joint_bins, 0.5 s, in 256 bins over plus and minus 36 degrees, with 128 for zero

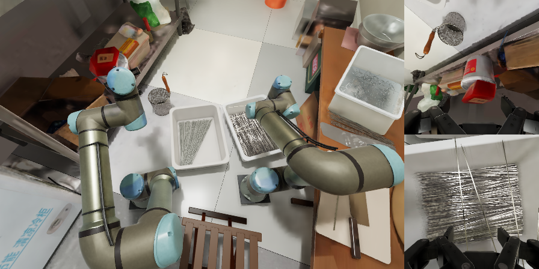R joints -83 -79 -129 -62 90 93, 375 -397 169, 0 0 -100, 100 8 0, 79. L joints -78 -54 -118 -48 101 -14, 411 309 513, 70 35 -63, -50 87 -7, 88. Camera -189 -9 1101, 46 -2 -89, -5 -100 0

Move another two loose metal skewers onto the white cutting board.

135 126 120 138 128 123 233 128 128 128 128 128 128 255
